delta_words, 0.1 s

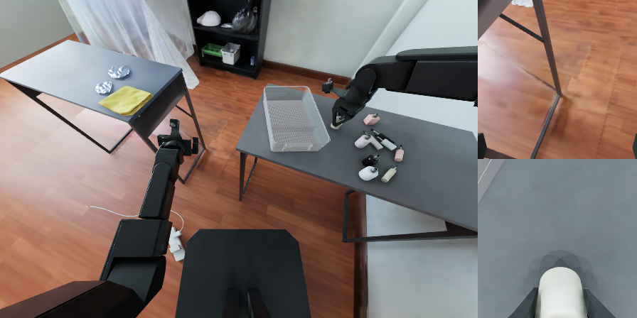R 355 398 385, 2 100 -5, 77 2 64, 29. L -233 511 393, -7 52 85, 99 13 0, 99. Base. Camera 439, 0 87 50, 100 -1 0

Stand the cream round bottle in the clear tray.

R left 8 up 44 away 16 tipaway 2 ccw 2 close 7 B500500500
